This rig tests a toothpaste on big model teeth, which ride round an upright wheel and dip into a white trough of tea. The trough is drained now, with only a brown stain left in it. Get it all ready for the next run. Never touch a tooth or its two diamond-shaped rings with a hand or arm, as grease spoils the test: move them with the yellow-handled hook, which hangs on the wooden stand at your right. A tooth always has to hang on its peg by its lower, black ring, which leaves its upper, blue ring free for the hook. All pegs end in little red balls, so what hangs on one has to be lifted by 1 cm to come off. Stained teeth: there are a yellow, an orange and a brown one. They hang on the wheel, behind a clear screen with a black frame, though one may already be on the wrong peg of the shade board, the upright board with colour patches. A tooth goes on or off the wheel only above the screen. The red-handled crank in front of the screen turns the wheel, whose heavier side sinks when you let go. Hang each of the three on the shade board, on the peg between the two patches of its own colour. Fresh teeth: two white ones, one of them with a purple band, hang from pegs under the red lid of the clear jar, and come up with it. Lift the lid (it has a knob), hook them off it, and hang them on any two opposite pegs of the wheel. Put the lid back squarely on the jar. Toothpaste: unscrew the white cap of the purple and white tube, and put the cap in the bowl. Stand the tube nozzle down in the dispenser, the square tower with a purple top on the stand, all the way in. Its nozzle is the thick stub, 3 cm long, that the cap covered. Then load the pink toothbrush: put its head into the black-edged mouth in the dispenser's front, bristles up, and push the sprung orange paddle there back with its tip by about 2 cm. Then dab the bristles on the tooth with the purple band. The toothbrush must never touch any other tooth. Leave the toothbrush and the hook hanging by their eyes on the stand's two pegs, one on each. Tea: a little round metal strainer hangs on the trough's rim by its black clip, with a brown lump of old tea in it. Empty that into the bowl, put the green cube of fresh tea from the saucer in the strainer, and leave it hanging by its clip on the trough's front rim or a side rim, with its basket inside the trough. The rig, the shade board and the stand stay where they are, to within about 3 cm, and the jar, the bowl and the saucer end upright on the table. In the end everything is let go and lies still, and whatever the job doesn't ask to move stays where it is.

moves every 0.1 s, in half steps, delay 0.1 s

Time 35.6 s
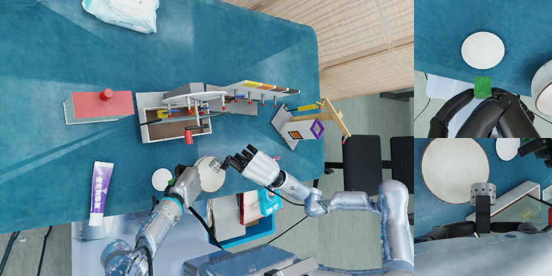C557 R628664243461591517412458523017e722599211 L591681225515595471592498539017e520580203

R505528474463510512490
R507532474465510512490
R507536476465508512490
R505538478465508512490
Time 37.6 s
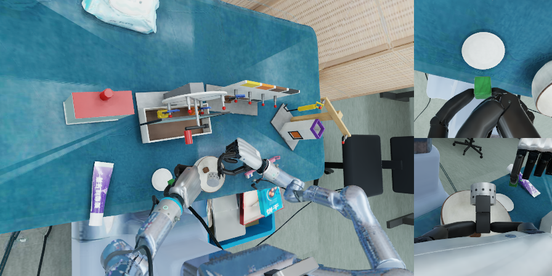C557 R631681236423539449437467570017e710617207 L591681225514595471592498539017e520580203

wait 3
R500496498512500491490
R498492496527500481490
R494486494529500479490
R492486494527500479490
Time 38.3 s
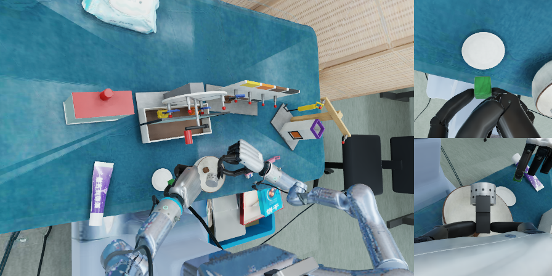C557 R632681235428553456434464566017e713613208 L591681225514595471592498539017e520580203

R494484494527500479490
R494486494527500477490
R496486492527500479490
R496486494527498481490
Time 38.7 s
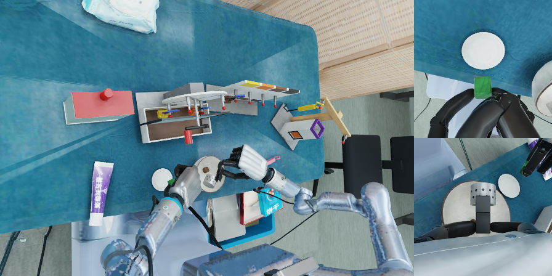C557 R630678234439574471427462557017e718607209 L591681225514595471592498539017e520580203

R496486496529498483490
R496486496531496485490
R498486498531494487490
R500486500533492489490
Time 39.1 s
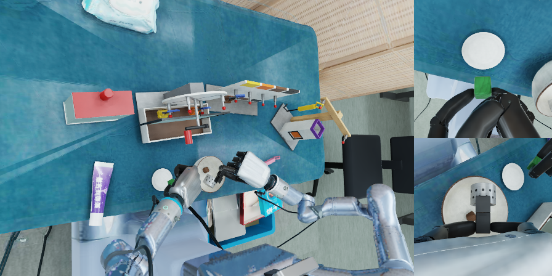C557 R630676233450586488420460545017e721606207 L591681225514595471592498539017e520580203

R498484500535490490490
R498484500535490490490
R496484500535490490490
R496484500535490490490
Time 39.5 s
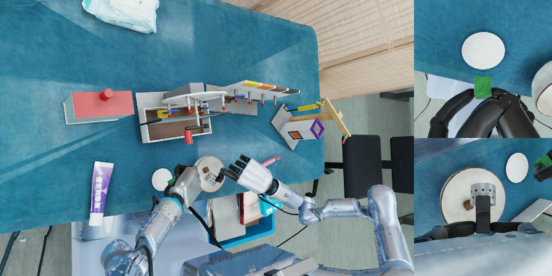C557 R630673234459591509414458529017e722606206 L591681225514595471592498539017e520580203

R494484498535490490490
R494484500535490490490
R492484498533490489490 L506478498488492491490
R490486498533490489490 L514454497475486483490
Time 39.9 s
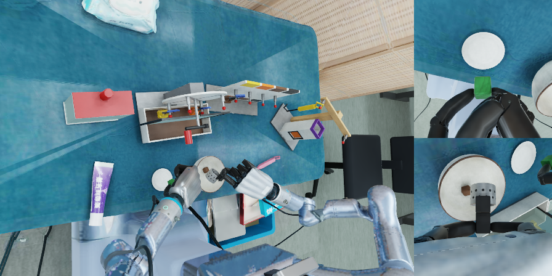C557 R629670234466589530409461511017e722606206 L591680225516594469591497540017e520579204

R488488495533490489490 L522446505473488481490
R488488495535490488490 L526450509473490483490
R486488495533490487490 L537460522480494491490
R484488497533490487490 L546468534486498495490
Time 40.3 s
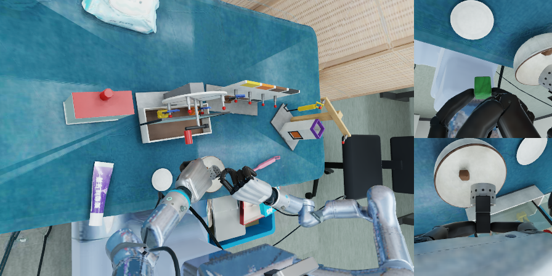C557 R627667234471582550405469495017e722606206 L596670226532582453586495550017e523570206

R482488497533488485490 L552474540490498498490
R480488497533488485490 L546482548496500502490
R478488499533488485490 L548482548
R476488499533488485490 L548484550500502504490
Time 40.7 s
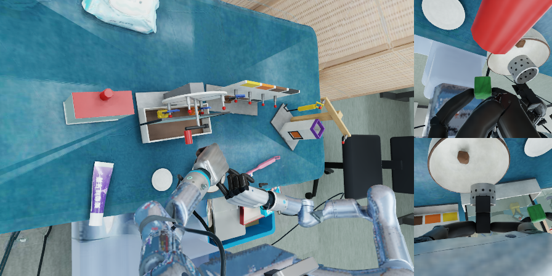C557 R624665234475569568403483482017e722606207 L606665234534578448586498552017e530565212

R482492499518492493490 L531492529
R482492501516492493490 L529494523
R478490503525490489490 L531496523
R480490501518492491490 L529492523500502502490
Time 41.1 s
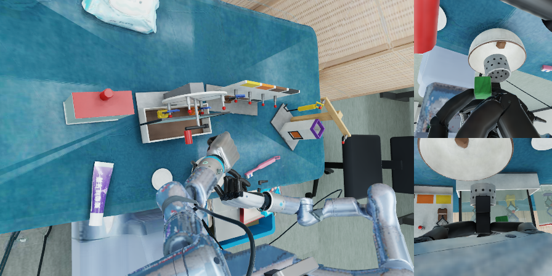C557 R621663235476559577404495474017e720606208 L613663241532579448586500551017e536564215

R490496500506496496490 L516506499
R496498500 L511514484
L513514477
L509510484
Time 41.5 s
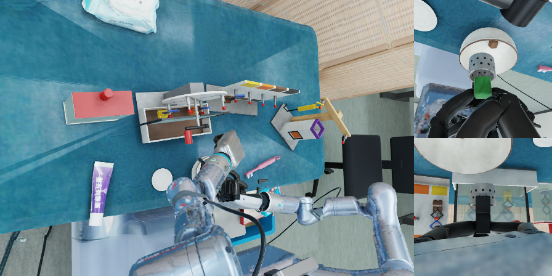C557 R619663235476555580404499472017e720605209 L616664241530580448587500550017e539564217

L504510490
L502512494
L500516494
L500516498
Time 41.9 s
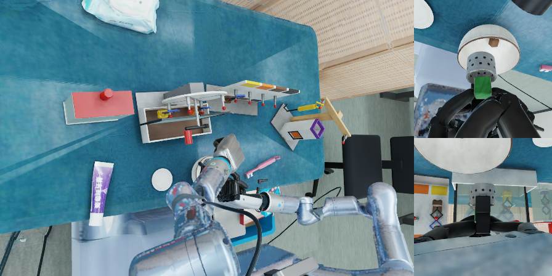C557 R619662235476555580404499471017e720605209 L618666239530579447587500550017e539566218

L500514498
L498508500
L498506500
hold
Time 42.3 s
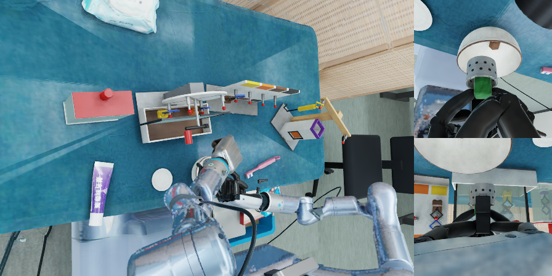C557 R619662235475555580404499471017e720605209 L618668239530579447587500550017e540568219

hold
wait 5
L498500500500500500519
L500500500500500500519
L500500500500500500511
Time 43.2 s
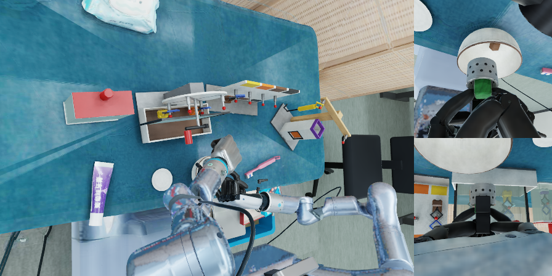C557 R619662235476555580404499471017e720605209 L618668239530579447586500550022e540568219

hold
hold
hold
hold
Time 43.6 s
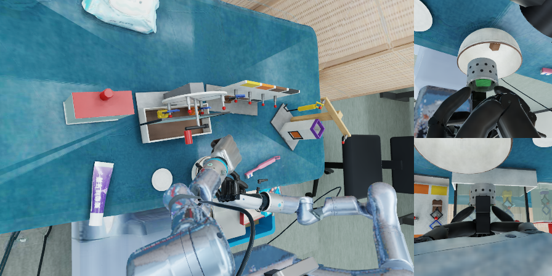C557 R619662235476555580404499471017e720605209 L618668239531579447586501550027e539568218

L498482506
L493466512
L483458513506502500500
L474460509508504500500
R509500512510498496490 L456476500512506499506
